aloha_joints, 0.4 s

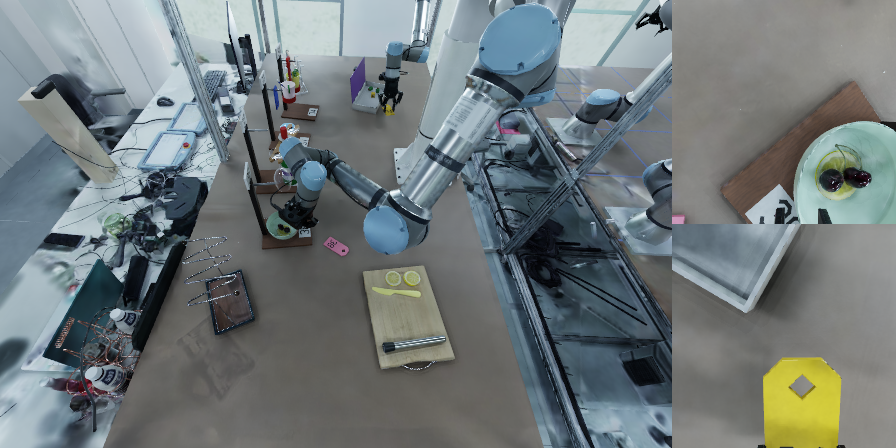R joints 6 -116 126 -45 97 163, 142 -377 82, -5 20 -98, -97 -25 0, 47. L joints -55 -122 -86 70 118 65, 552 463 112, 24 -11 -96, 84 -47 27, 25. Camera 403 1107 996, 1 -59 -80, -100 -4 2
[-0.959, -2.126, -1.495, 1.219, 2.065, 1.137, 0.29, 0.103, -2.023, 2.201, -0.779, 1.695, 2.843, 0.54]

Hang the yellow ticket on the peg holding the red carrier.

[-0.959, -2.126, -1.495, 1.219, 2.065, 1.137, 0.30, 0.120, -2.006, 2.193, -0.790, 1.679, 2.799, 0.08]
